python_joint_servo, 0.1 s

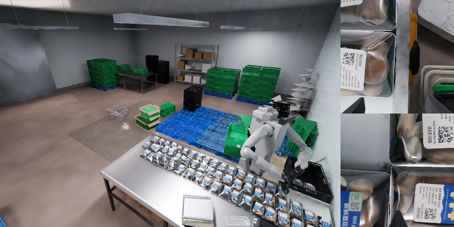R joints -52 -76 80 105 -76 -44 -1, 523 -362 143, 33 22 -92, 51 -86 -3, 0. L joints 54 15 -80 -89 -15 9 81, 425 -179 146, -26 -23 -94, -49 87 -7, 53. Torso joints -222. Base. Camera 959 -2043 1727, -79 42 -45, 47 88 0
right.servo_j([-0.901, -1.328, 1.388, 1.840, -1.321, -0.762, -0.019])
right.gripper.move(0.000)
left.servo_j([0.941, 0.255, -1.397, -1.554, -0.261, 0.155, 1.419])
left.gripper.move(0.053)
torso.move(-0.222)
base.move(0.000, 0.000, 0.000)

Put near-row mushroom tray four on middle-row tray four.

right.servo_j([-0.906, -1.333, 1.442, 1.858, -1.337, -0.715, -0.078])
left.servo_j([0.932, 0.264, -1.423, -1.559, -0.241, 0.156, 1.408])
left.gripper.move(0.054)
